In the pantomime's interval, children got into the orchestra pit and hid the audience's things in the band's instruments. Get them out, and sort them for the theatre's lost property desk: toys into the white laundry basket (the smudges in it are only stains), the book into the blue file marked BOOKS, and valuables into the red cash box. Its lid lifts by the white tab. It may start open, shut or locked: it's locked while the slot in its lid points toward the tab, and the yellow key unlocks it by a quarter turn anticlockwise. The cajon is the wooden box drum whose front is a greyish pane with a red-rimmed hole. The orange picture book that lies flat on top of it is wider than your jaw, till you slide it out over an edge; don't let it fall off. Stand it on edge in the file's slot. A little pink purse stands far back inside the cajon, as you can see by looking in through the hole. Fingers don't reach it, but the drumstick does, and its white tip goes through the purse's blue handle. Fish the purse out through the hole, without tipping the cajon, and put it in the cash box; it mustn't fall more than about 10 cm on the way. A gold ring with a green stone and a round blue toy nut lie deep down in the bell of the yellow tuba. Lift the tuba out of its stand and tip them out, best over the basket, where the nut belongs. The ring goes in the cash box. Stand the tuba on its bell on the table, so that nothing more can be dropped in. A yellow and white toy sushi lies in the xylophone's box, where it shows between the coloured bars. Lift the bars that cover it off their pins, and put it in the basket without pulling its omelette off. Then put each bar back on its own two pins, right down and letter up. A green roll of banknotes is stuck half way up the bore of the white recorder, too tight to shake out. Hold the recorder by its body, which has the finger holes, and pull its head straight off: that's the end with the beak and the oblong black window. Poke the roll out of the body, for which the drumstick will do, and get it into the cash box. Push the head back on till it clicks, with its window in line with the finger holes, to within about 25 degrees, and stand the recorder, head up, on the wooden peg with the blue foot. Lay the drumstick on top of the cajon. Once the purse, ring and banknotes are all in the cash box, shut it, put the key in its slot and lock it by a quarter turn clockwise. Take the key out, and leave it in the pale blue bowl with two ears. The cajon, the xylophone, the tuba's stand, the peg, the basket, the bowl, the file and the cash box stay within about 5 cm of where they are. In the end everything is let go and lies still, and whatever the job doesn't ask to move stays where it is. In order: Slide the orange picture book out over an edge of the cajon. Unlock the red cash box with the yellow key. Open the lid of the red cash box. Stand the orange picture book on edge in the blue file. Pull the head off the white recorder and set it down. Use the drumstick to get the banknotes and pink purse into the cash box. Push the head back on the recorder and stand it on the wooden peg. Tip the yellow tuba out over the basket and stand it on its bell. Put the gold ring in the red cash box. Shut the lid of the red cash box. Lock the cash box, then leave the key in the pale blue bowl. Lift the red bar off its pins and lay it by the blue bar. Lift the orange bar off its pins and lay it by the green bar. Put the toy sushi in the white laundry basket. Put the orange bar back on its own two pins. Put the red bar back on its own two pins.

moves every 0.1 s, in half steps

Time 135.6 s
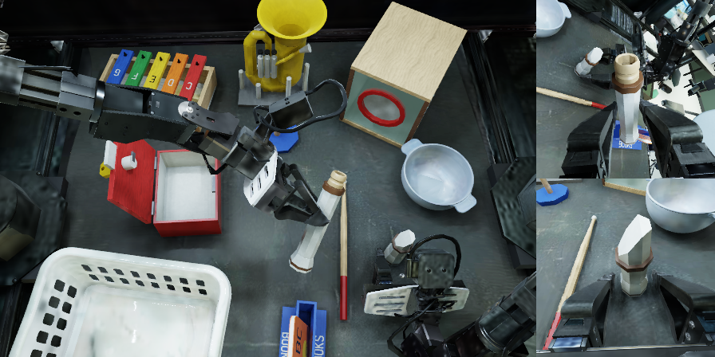C564 R547688310496545589600504502045 L515646309581546465505434425024

hold
hold
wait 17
L479494498501504502490
L459488496502508504490
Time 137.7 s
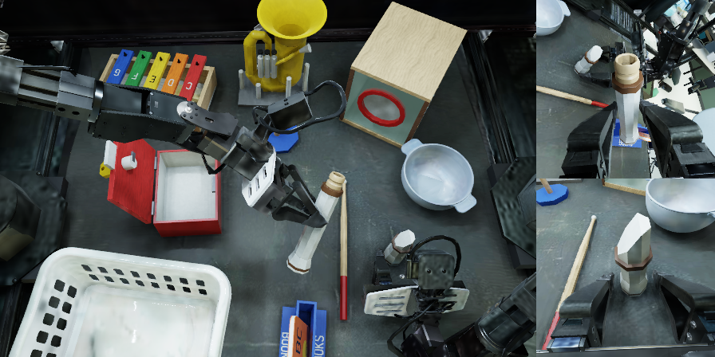C564 R547688310496544590600504502046 L513646308580547464504434425024

L434482494504512505490
L423480499505514506490
L419482499508516508490
L416484498508516508490
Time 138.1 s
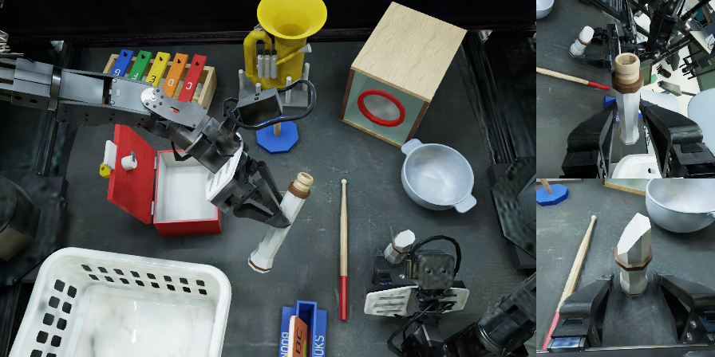C564 R547688310496544590600504502046 L501642307575551458499437422024

L415484496509516509490
L417486495509514509490
L418488497509514509490
L417488495509512509490
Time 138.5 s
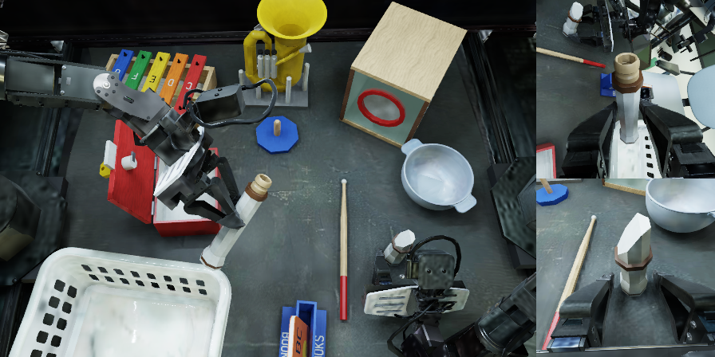C564 R547688310496544590600504502046 L486639305568556454494441420024

L418490497509512511490
L419490495509512511490
L419490495510512513490
L420492496510510513490
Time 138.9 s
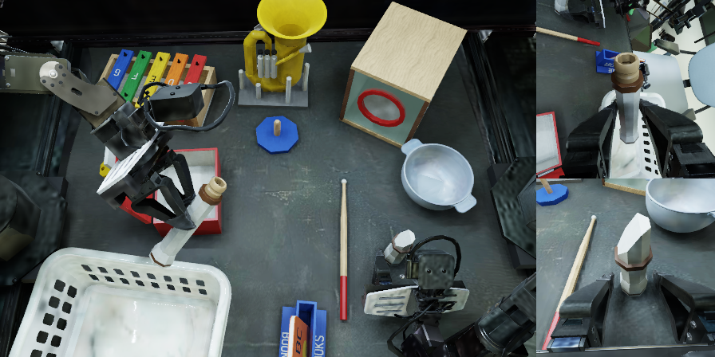C564 R547688310496544590600504502046 L474635304562562452491445417024

L423492495510510513490
L430494496510510513490
L441496496508508512490
L452498495507506510490
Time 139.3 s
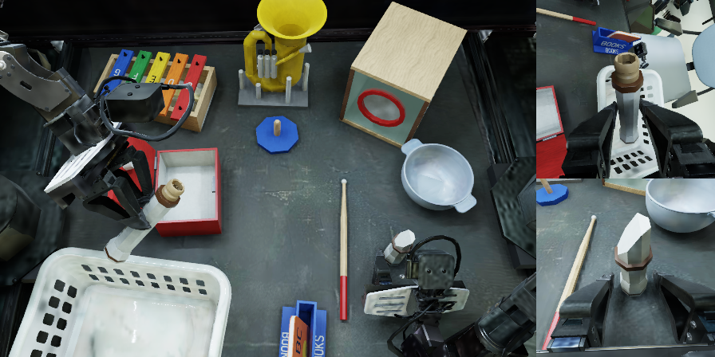C564 R547688310496544590600504502046 L460632303555569453488450414024

L468502497503504507490
L483482497501502506490
L495460498499500507490
L504464500
